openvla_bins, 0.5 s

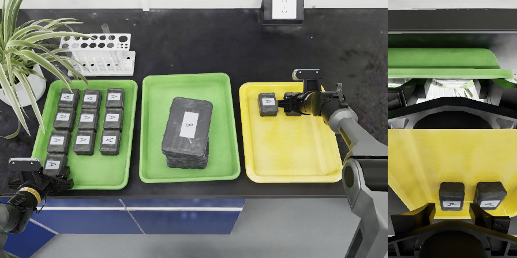R 313 -77 984, 0 -9 100, -100 1 0, 62. L -396 119 923, 2 -35 94, -100 -1 2, 62. Camera 896, -1 -48 -88

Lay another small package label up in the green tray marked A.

128 142 152 128 128 128 183 128 128 128 128 128 128 184
